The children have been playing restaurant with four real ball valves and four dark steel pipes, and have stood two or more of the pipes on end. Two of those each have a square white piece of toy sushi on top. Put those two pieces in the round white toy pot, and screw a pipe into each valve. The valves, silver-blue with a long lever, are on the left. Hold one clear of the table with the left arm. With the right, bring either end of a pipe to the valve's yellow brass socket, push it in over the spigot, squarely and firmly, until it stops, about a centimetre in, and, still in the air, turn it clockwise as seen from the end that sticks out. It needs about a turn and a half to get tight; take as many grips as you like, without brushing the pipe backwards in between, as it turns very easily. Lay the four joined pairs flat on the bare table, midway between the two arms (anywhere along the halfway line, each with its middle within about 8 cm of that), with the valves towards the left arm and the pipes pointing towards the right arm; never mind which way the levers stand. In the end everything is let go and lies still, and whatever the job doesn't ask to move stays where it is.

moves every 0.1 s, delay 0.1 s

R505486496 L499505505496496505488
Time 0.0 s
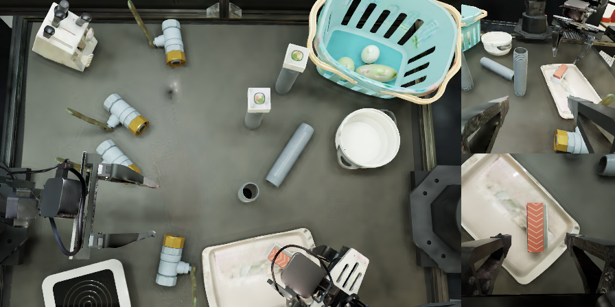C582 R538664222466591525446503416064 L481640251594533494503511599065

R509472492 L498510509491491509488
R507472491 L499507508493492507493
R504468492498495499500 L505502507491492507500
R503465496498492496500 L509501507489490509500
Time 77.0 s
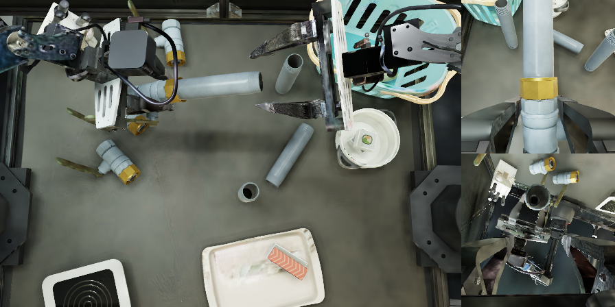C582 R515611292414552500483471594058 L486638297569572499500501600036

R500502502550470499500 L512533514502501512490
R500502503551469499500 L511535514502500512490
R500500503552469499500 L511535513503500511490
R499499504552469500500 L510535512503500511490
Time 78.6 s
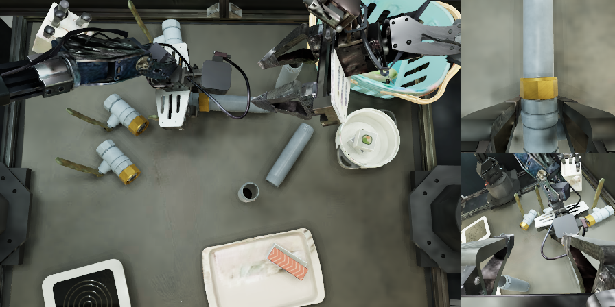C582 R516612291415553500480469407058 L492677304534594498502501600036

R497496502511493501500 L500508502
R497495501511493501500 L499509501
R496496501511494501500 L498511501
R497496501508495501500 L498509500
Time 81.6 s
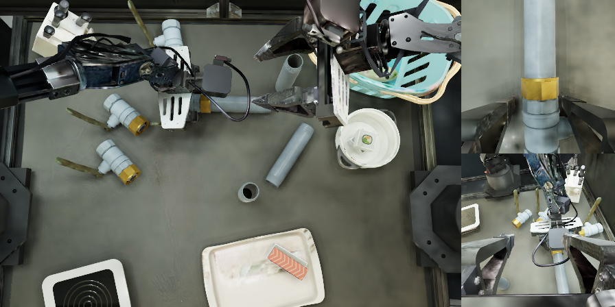C582 R515611291415552500493489401058 L493680305535594501502499600052

hold
R501496499502499496500 L496486500
R501492498504498493500 L493471500
R500489496505496491500 L491459501
R500492497504497493500 L493466502
R500494494505496491500 L493472505502507501500
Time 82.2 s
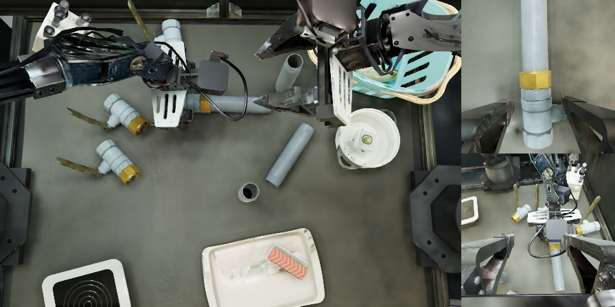C582 R515609291418558501494493400058 L491674304534594499504499600052

R500495490506495488500 L493473508504514503500
R500499484507493485500 L493472515505518503500
R500501481507493484500 L493473519506519503500
R501506479507493484500 L492475525505520503500
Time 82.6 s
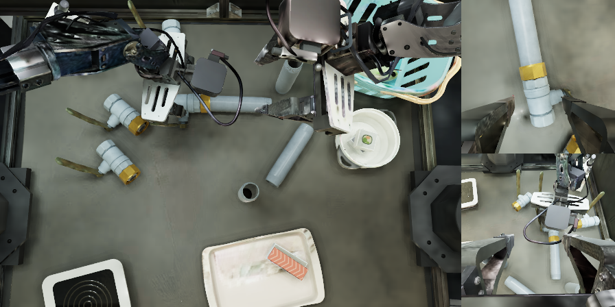C582 R516607286428570500500501400058 L488665304529596496522497597052

R501508478507493484500 L492477527505520503500
R501512476507492484500 L491482531504520504500
R501515475506492484500 L490489531503520504500
R501519474505492484500 L490493533502520504500
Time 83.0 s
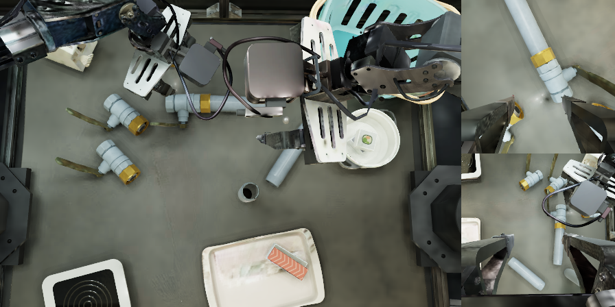C582 R516611278443582500511508401058 L486658312524597494549493587052

R501520474505492485500 L491494533502520504500
R501522474505492485500 L491497533502520504500
R501524475505491484500 L491500533502520503500
R501525476504491484500 L491502531501520503500
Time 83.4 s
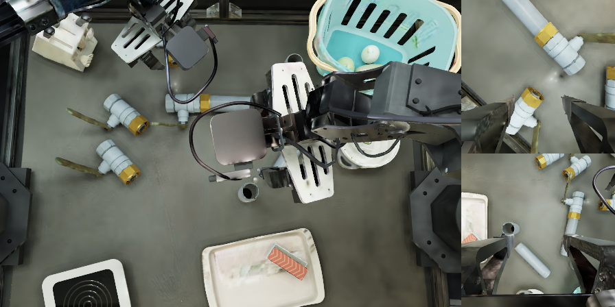C582 R516618268460592500524510403058 L483656321517598491571494570052

R501525478503492484500 L491505530500520503500
R501526481503492485500 L492508527500521503500
R501526482503491485500 L492510524500521503500
R501525486502491485500 L493513520500520502500
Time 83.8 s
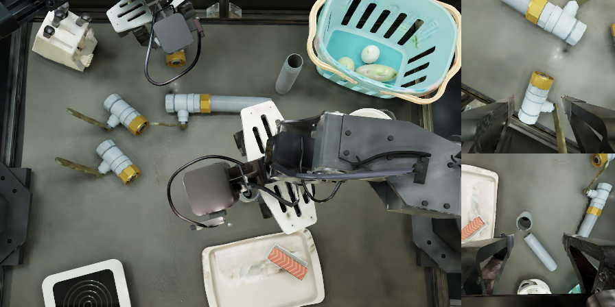C582 R516627261476597500535508407058 L482658329512598487587496550052

R502521490502492487500 L495513516499517502500
R502515495501494490500 L496510511499513502500
R501511498501496494500 L497510507500508501500
R500510499501497496500 L497510505500506500500
